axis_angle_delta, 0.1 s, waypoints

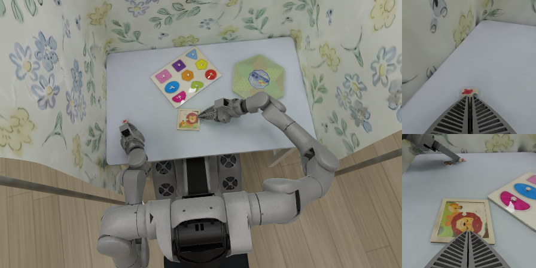R 461 -44 20, 11 78 -61, 99 -13 1, 0. L 454 312 18, 73 30 -62, 38 -93 0, 3. Camera -11 -11 1272, 29 -2 -96, -10 -99 -1

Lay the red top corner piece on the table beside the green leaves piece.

right position: -0.2 -0.1 -0.4; rotation: 0.23 0.96 -0.17 0.5
left position: 0.0 0.0 0.0; rotation: -0.20 0.03 -0.98 0.6; gripper: 1.6
